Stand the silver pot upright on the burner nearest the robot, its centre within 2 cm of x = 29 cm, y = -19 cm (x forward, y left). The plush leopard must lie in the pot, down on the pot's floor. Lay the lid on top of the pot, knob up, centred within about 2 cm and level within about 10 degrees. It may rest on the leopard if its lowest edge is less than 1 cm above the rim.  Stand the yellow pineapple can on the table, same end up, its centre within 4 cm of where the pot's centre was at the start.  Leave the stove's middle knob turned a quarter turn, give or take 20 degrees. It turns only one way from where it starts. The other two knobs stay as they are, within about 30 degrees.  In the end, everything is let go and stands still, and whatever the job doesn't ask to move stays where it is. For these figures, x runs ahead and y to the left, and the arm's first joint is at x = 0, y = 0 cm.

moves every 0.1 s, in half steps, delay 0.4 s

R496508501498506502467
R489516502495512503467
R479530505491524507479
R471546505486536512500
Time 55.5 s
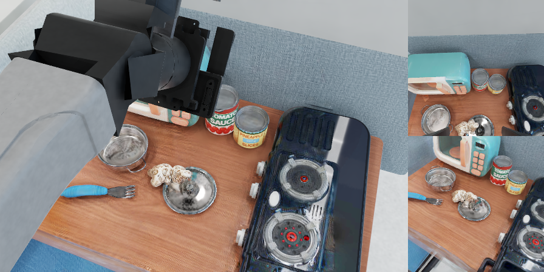C554 R494599340525565572594501466073

R469564503479546515506
R472576499475554518500
R473578493474558520500
R473572491477560518500
R473568491481562519500
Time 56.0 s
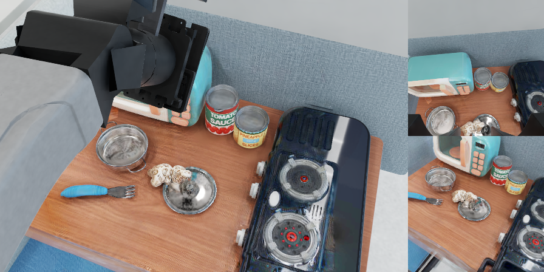C554 R488602343530567568590503457040

R471566493483560519500
R469568493482560521500
R467568492484560522500
R465568492484560522500
R463568492486558522500
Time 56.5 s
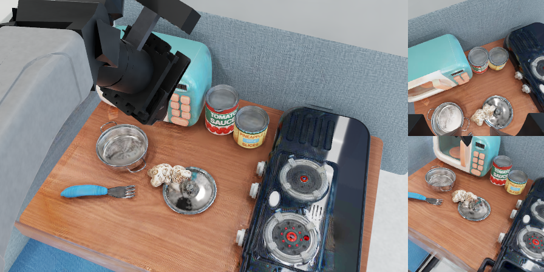C554 R481614344539578548572506431039

R461568491488558524500
R461566493490558525500
R458566495492558525500
R454566498494556525500
R452566498495556528500
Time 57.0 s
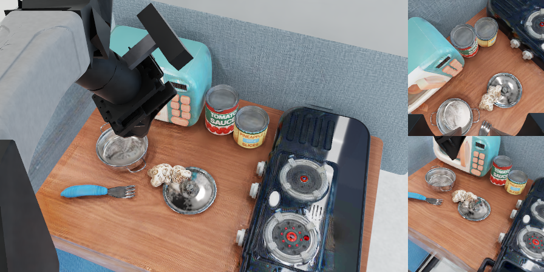C554 R474626345540587529544509411039

R450568498497554528500
R452568496498552526500
R457568491496548524500
R465560488495536519500
R471554489495530515500
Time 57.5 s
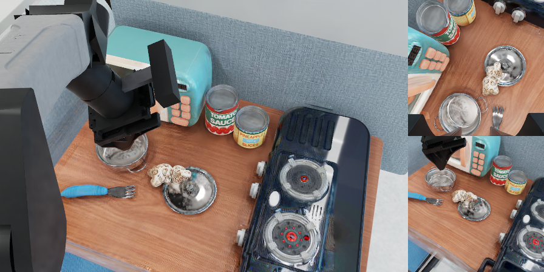C554 R467635347535592516511513402039

R475548492496526513500
R475548492496524512500
R482542489492518509500
R484542485492514509500
R484540485492514509500
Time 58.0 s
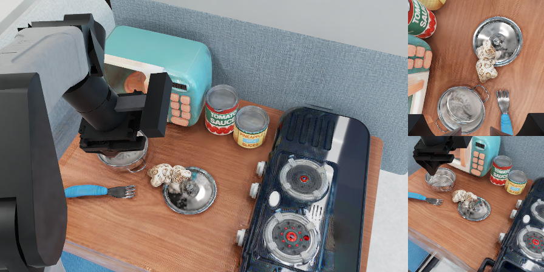C554 R461641348528595512488516402039

R482542485492514509500
R487540484491510507500
R487540484491510505500
R487540482491510505500
R487538480491508505500
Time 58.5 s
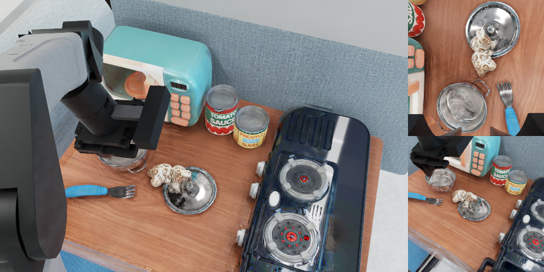C554 R459644349525596512478517404039

R489536478489506504500
R493532481489504502500
R495530481489502502500
R495530479490500500500
R495530479490500500500
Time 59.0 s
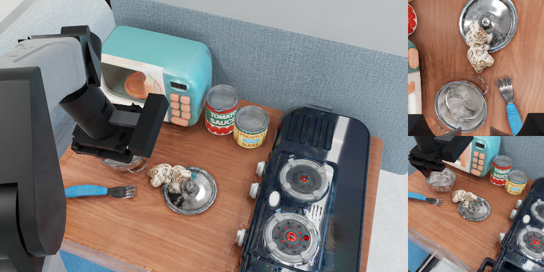C554 R457646349523597511473518405039

R495526481490500500500
R496516487494500501500
R499506494
hold
hold
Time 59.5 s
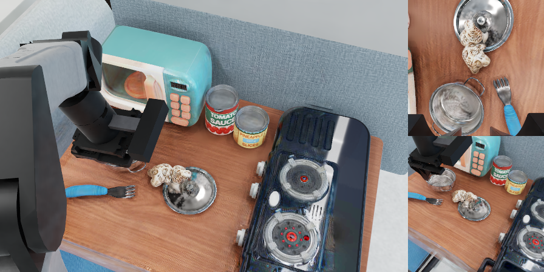C554 R457649347523597508472514405039

R500496502
R500496502
R500496502
R500496502
R500496502
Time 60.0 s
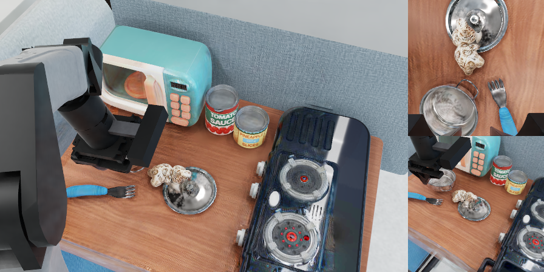C554 R456650346522597507472513405039

R500496502
R500496502
R500496502
R500496502
R500496502
R500496502
R500496502
hold
R500496502
R499502504
R499508504
R499522506
R499534508
R499536504
R502542500
R502544498494500499500
R505546497494500499500
R505540495494500499500
R505538495494500499500
R507538495494500499500
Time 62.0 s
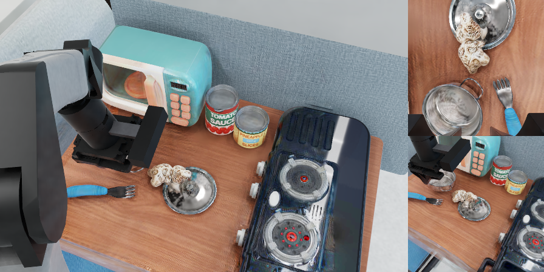C554 R456652348522597510472516405039

R507538493494500499500
R508536491492500499500
R508534491492500499500
R507530493492500499500
R509526493494500499500
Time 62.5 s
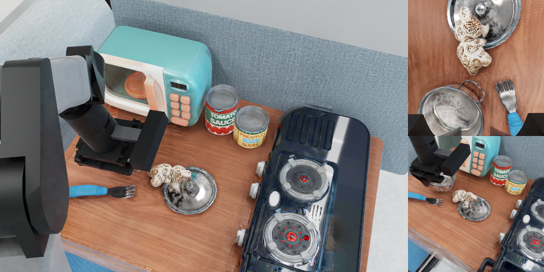C554 R456656349522597510472516405039

R508524491494500499500
R508524491494500499500
R506524489492500499500
R508524489492500499500
R506520489492500499500
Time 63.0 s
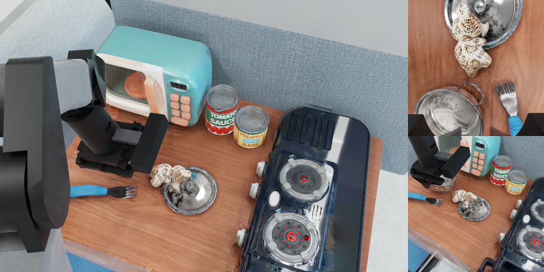C554 R456657349522597510472516405039

R505514493
R505506497
R504502499
hold
hold
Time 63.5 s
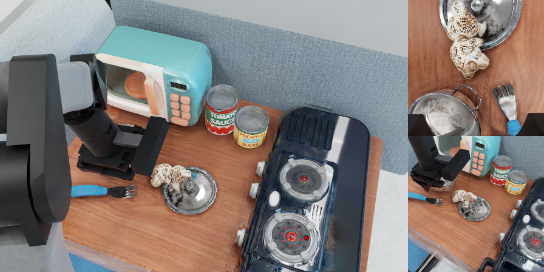C554 R456660348522597507472513405039

hold
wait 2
R500500500500500500460
R500500500500500500460
R500498500500500500474
R500498500500500500493
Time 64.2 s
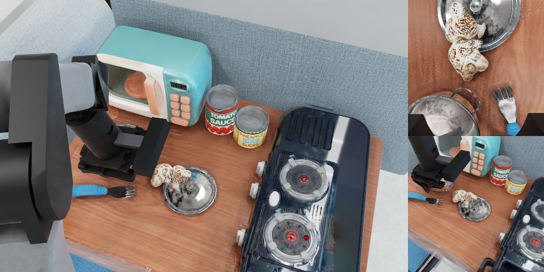C554 R457660348522597507472513405039

R500498500500500500494
R500498500500500500494
R500490500
R500480500
R500454498
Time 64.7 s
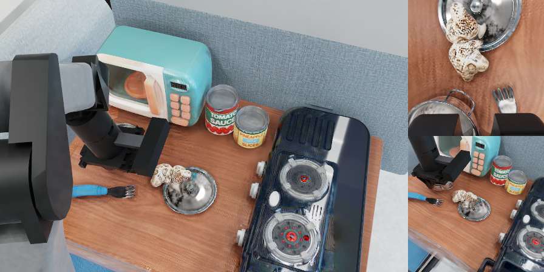C554 R457660348522597507473513405007

R500430498
R509406495
R515386496508500501494
R530390481510500502494
R540406466508498501494
R549434447
R553460436
R553480426
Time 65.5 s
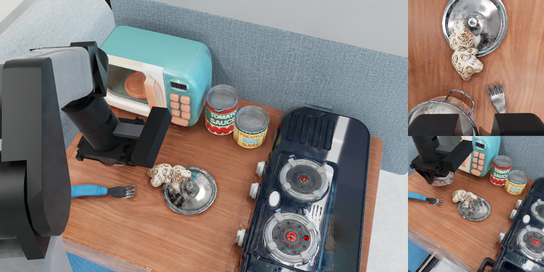C554 R459648345523597504472511405007

R552486430502494502494
R555484440506492501494
R557480449508492501494
R559480459510492502494
R561482463510490500494
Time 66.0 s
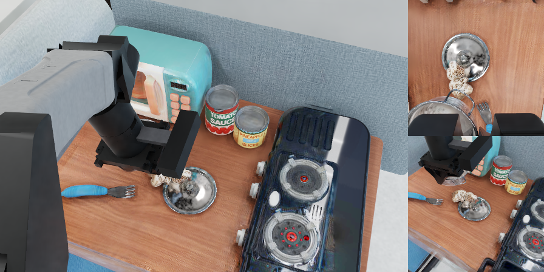C554 R472642333523597503470510405007

R562484466510490500494
R564486466510488500494
R568486471511488498494
R570486471511488498494
R571486475511486498494
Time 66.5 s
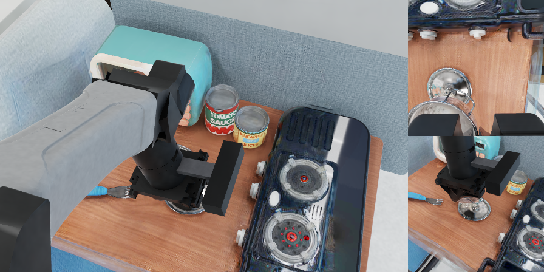C554 R485641321521598501468508406007

R573484476513486496494
R575484478511486496494
R576486480511486496494
R580486483509486495494
R585484486511488494494
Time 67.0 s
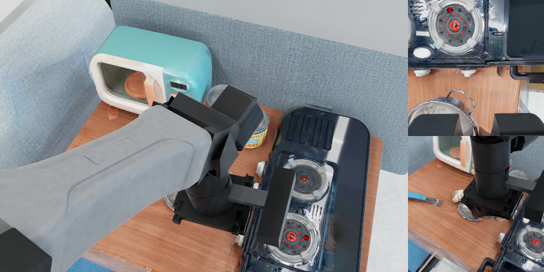C554 R501641311520598502468508406007

R589480486511488494494
R587480486512488492494
R563482498510488491494
R555484499510488491494
R551484500509490493494
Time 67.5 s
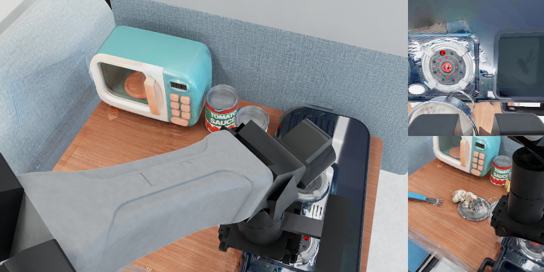C554 R515642303518598503468508406007

R550484502509492495494
R548492502507494493494
R537498506507494493494
R531502507507494493494
R529498509507496493494
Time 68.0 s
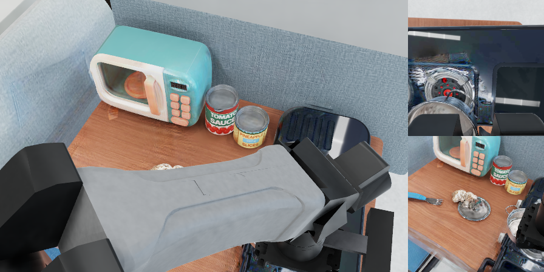C554 R525642298518598504470510405007

R524498512508496491494
R520500513507496493494
R518504515507498493494
R514506512507498495494
R510508512507498495494
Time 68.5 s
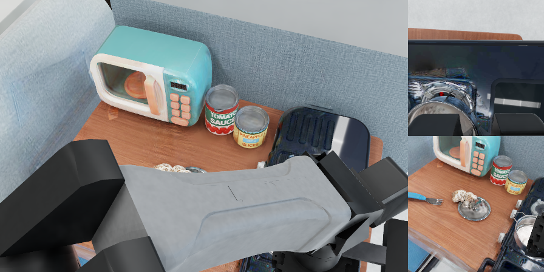C554 R528644297518598505472509404007

R507508509507498497494
R505506509507498497494
R507504509505498497494
R507500509505498497494
R507498509505498497494
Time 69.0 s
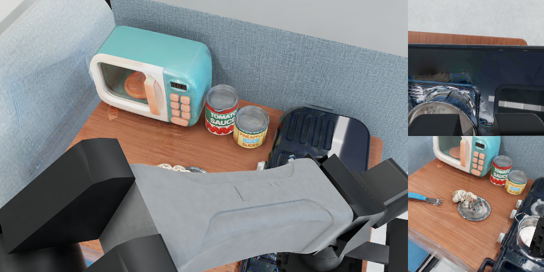C554 R530645298519598506473511404007

R505498509
R505498509
R505498507
R503498507
hold
hold
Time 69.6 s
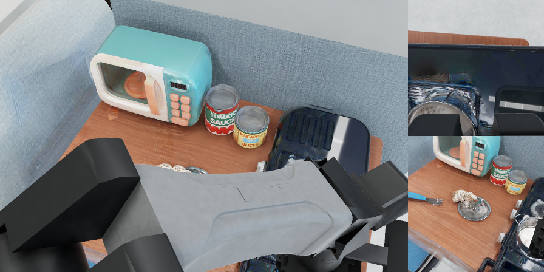C554 R530646298520598507473512404007

hold
hold
hold
R498500500500500500524
R498500500500500500524
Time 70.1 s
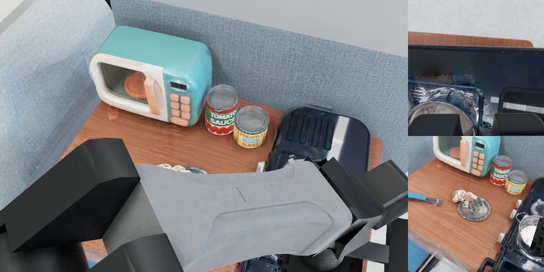C554 R531646299521598508474514404007

R498500500500500500521
hold
hold
hold
hold
hold
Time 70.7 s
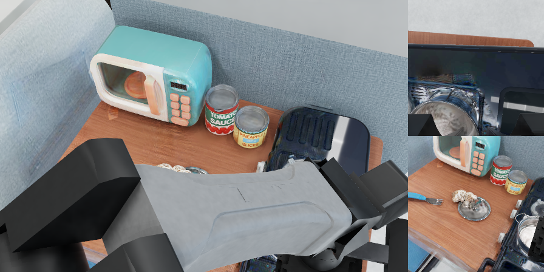C554 R531646299520598508474514404029

R498490498
R496480497
R493460495
R489438492
R479424503500500498537
R471418514499500496536
R455446529497498495525
R440474545492498497500
R437498550490500496500
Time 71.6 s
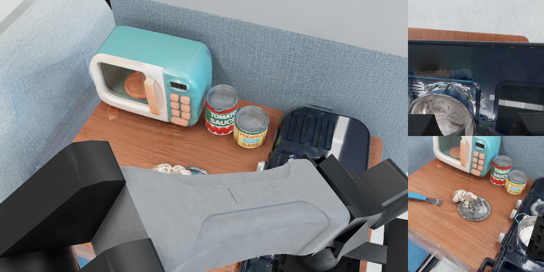C554 R529641298520598508474513404041

R438512546488504498500
R440518543488506496500
R446516544491508494500
R448514546491508492500
R451514549493508491500
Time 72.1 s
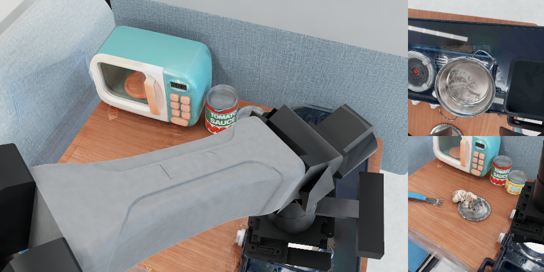C554 R518636308522597508481512402066

R453516551493508491500
R453522551491508492500
R453528551489506492500
R455526553489506492500
R458518558493506491500
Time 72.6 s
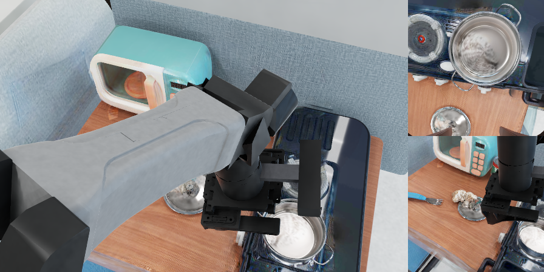C554 R505639318525597504485508401066

R461510564496508489500
R459510564496508489500
R457512562494506489500
R459514554493506491500
R466512545493506491500
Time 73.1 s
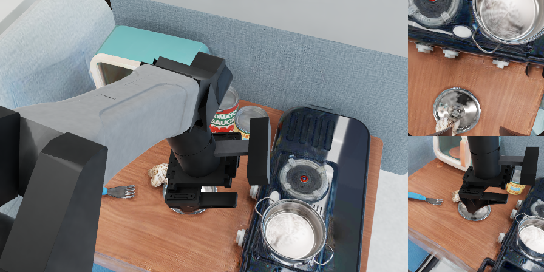C554 R493644328527596499488502401066

R481506531495508493500
R486504526497506493500
R488502522497506493500
R486504524497504493500
R491502519497504495500
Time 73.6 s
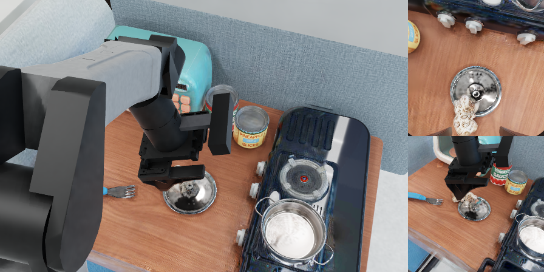C554 R483648338531595496490499401066

R493502517497504495500
R493502515497504495500
R491502517497502495500
R491504517497502495500
R493502517497502495500
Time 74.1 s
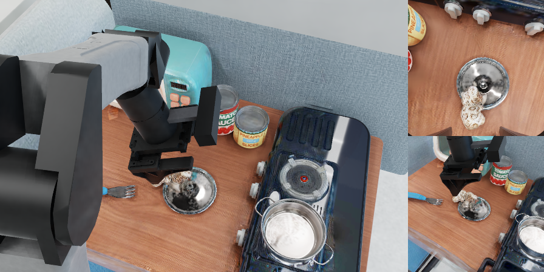C554 R481648341532595495489498401066

R493502517497502495500
R496502513
R498500510
R501500506
R503500507
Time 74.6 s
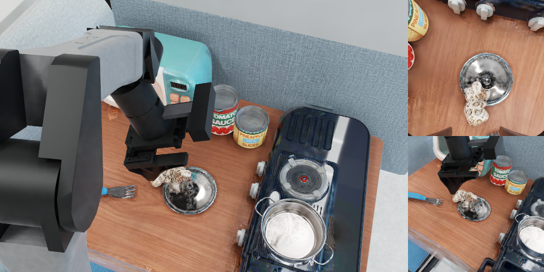C554 R479649344533594494489497401066

R503500507
R503500507
R501500506
hold
hold
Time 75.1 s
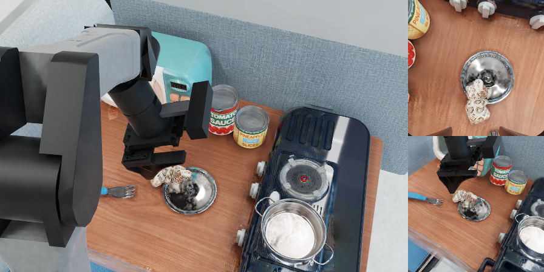C554 R478649344533594493489497401066

hold
hold
hold
hold
R502506498
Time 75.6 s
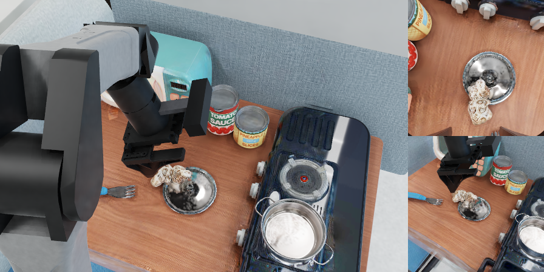C554 R478649345534594493488497401066

R505512497
R509526493
R512536490500498500500
R512536486
R512536486
R515532492
R515530492
R515526492
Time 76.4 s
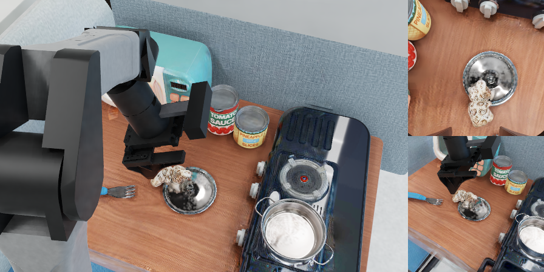C554 R478652344535594493489497401066

R514524490
R514524490
R514524488
R512524488
R512522488
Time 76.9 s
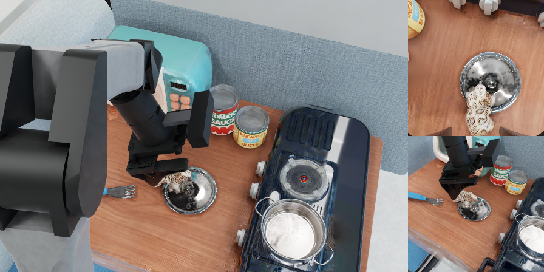C554 R480656344535594494489498401066

R510518487
R510514487
R508512487
R508512487
R508512487
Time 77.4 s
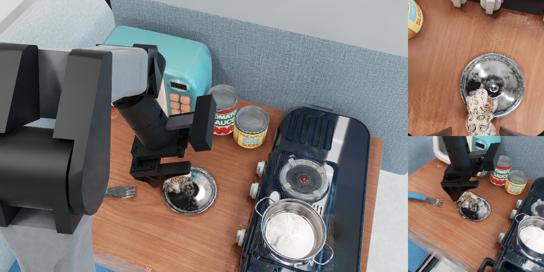C554 R480658344535594494489498401066

R506508489
R503504494
hold
hold
hold
